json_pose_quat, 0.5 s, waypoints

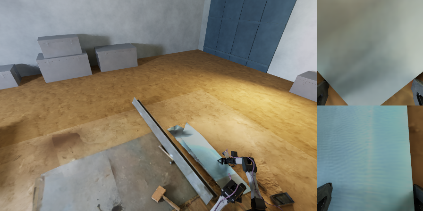R 585 -362 36, 67 32 -67, 18 -95 -27, 89. L 197 -200 57, 26 -18 -95, -54 -84 1, 90. Camera -311 623 1552, 80 -21 -56, -26 -97 0
{"right": {"position": [0.585, -0.362, 0.036], "rotation": [0.161, -0.912, -0.034, -0.376], "gripper": 0.089}, "left": {"position": [0.197, -0.200, 0.057], "rotation": [0.050, 0.947, -0.276, 0.154], "gripper": 0.090}}

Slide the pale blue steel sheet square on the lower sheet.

{"right": {"position": [0.608, -0.343, 0.039], "rotation": [0.172, -0.903, -0.058, -0.389]}, "left": {"position": [0.224, -0.205, 0.055], "rotation": [0.043, 0.950, -0.254, 0.175]}}
